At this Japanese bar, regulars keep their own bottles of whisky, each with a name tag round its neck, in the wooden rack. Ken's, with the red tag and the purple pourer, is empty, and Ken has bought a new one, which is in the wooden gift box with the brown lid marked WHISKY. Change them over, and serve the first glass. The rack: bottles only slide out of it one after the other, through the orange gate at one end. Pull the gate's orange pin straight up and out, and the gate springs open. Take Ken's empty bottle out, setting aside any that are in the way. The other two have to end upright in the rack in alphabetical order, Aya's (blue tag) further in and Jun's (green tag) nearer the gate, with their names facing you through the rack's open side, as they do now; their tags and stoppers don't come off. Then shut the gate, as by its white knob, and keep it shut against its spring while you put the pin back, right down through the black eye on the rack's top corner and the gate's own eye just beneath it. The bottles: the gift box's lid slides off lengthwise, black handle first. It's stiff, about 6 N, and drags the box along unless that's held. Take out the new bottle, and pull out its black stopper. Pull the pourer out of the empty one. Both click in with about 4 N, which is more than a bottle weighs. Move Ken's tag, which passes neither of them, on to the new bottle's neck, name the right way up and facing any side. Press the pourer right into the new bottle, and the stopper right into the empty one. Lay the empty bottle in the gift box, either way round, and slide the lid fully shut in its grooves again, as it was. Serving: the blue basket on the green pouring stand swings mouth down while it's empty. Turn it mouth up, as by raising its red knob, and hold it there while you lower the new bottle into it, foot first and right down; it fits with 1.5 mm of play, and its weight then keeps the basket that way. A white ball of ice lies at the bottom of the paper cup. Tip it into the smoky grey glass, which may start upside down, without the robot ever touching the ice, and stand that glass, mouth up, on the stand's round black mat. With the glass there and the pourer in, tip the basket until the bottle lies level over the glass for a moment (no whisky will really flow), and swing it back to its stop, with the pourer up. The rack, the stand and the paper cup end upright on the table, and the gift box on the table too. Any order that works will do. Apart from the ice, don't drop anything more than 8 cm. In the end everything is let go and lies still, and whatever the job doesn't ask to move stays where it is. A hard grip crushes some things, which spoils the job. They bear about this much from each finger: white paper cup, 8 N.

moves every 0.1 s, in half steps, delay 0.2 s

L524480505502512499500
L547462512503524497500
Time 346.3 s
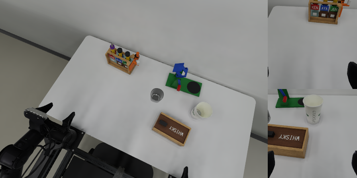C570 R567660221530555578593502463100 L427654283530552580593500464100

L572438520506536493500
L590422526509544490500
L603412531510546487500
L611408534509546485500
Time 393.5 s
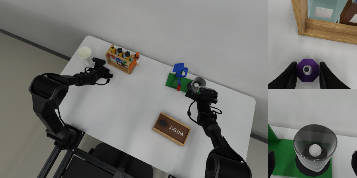C570 R594690320520552583597500477099 L458709358520577561595500468025

L499504498
hold
hold
L501502497498500501519
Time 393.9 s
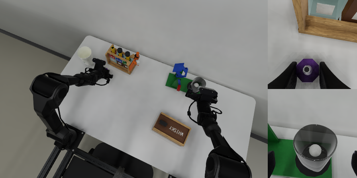C570 R594690320520552583597500477099 L458709358520577561595500468025

L499502498498498501519
L502502499499500503515
L500502500
hold
hold
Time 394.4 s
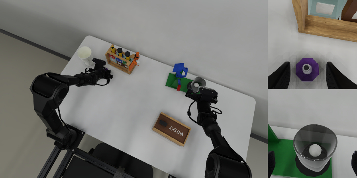C570 R594690320520552583597500477099 L458710358520577561595501468043

hold
L497472488
L494444476
L496428471501500497500
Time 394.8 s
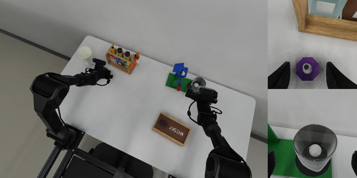C570 R594690320520552583597500477099 L458708357519578560595501469043

L498428470
L527436473496504486500
L557438477494508476500
L577442477490510472487
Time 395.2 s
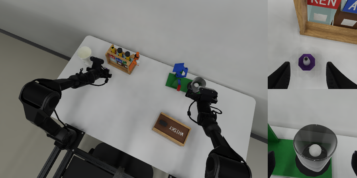C570 R594690320520552583597500477099 L459698354521577561595499468043

L583444481490510472487
L574452480489508474493
L572456475487506480500
L572456470485508487500
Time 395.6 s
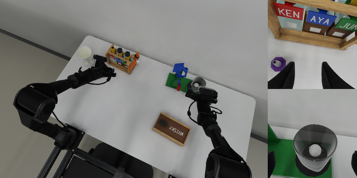C570 R594690320520552583597500477099 L473690350537576553591481464031

L558462474487506490500
L556462473488506497500
L561460469488504499500
L566458466489504500500
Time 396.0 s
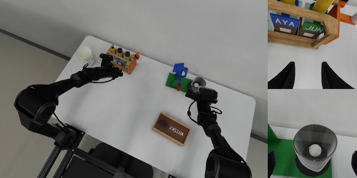C570 R594690320520552583597500477099 L482686346542578545589474463031

L568460485492500508500
L570464506495494513500
L569470517495490518500
L554480542502482523500
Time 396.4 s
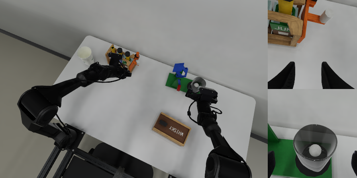C570 R594690320520552583597500477099 L495679343541582541589474462031

L539486559509478525500
L522490560512478521500
L511490559514476518500
L506488552513478514500
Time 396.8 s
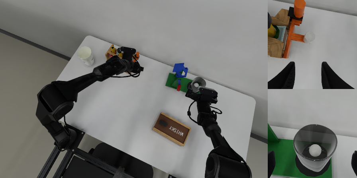C570 R594690320520552583597500477099 L504677350527585546594486470031

L504486549514478511500
L501488541513482510500
L500490529510488507500
L498490525510490507500
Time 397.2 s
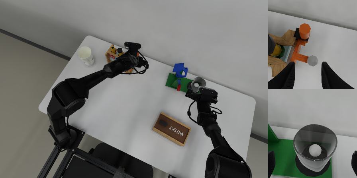C570 R594690320520552583597500477099 L506676358515583553598495480031

L499488522509490505500
L499486522511488504500
L498486521511488504500
L498488521510490502500
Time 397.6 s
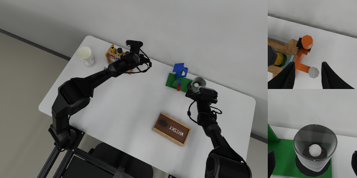C570 R594690320520552583597500477099 L507676361511581557599498485031

L499488522510490502500
L497488517508492503500
L496490511505494502500
L496492506
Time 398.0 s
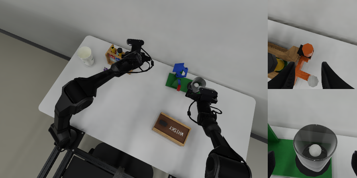C570 R594690320520552583597500477099 L507675364507579561599500489031

L496492506
L495492504
L495492504
L497492503
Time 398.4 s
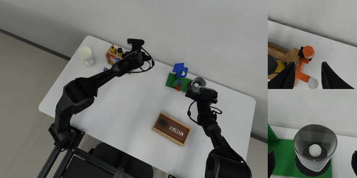C570 R594690320520552583597500477099 L507675364506579561599500490031

L497494503
L498494501
hold
hold
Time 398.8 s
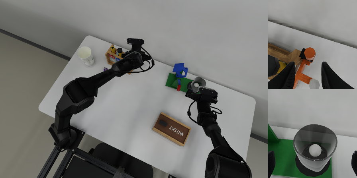C570 R594690320520552583597500477099 L506675364505578562600501491031

L500510511
L501522522
L502532530
L504540533
L503538536
L505534535
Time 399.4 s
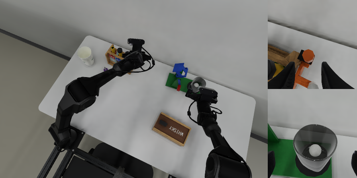C570 R594690320520552583597500477099 L507679367505579561600501491031

L505522526
L503512516
L502506510
L501502508
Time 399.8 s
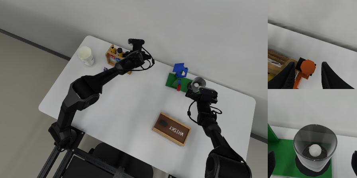C570 R594690320520552583597500477099 L507683370504579561600501492031

L501502508
L501502508502504499470
L501502506502504499470
L500502504502502499484
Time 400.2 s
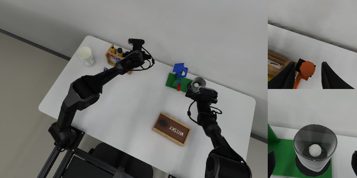C570 R594690320520552583597500477099 L508682370505578562600500491017

L499502503502502499485
L499502503502500499485
L499490503
L499476503
